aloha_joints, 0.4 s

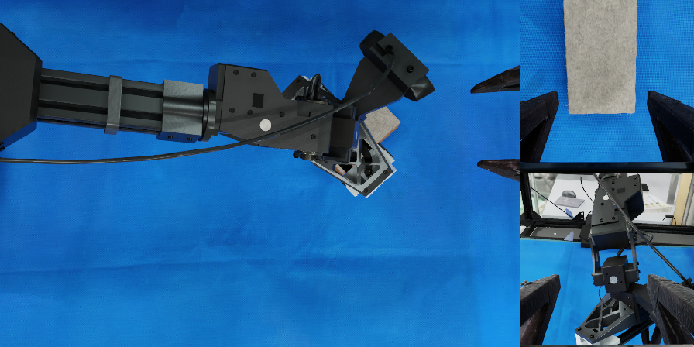R joints 1 -54 69 0 -14 -2, -7 -179 291, -2 100 -2, 100 3 4, 63. L joints 0 34 -14 16 54 -50, 48 -86 64, 23 -29 -93, -75 -66 2, 63. Camera -168 22 776, 23 0 -97, 1 -100 1
[0.004, 0.599, -0.243, 0.287, 0.940, -0.866, 1.00, 0.025, -0.938, 1.199, -0.007, -0.248, -0.036, 0.99]

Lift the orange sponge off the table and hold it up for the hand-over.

[0.004, 0.686, -0.244, 0.300, 0.908, -0.885, 1.00, 0.025, -0.938, 1.199, -0.007, -0.248, -0.036, 0.99]
